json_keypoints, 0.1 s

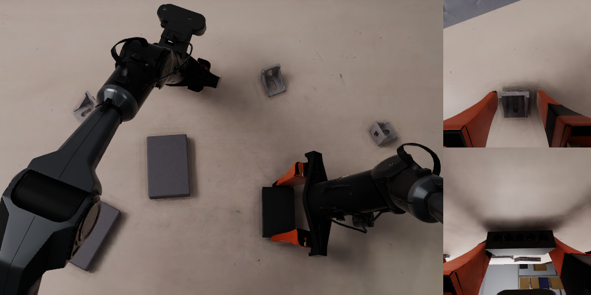R 292 -98 24, 3 65 -76, -100 3 -1, 82. L 563 67 23, 46 -19 -87, -39 -92 0, 59. Camera 60 5 899, 37 0 -93, -1 -100 0
{"right": {"points": [288.4, -175.9, 115.7, 342.7, -100.1, 24.8, 241.0, -96.8, 23.6]}, "left": {"points": [507.8, 90.2, 127.4, 547.7, 30.6, 23.5, 578.1, 103.0, 23.3]}}

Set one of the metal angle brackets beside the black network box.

{"right": {"points": [285.7, -177.1, 114.4, 319.5, -100.2, 23.4, 258.5, -98.1, 23.0]}, "left": {"points": [509.0, 90.7, 128.8, 556.9, 51.2, 24.6, 571.0, 84.2, 24.7]}}
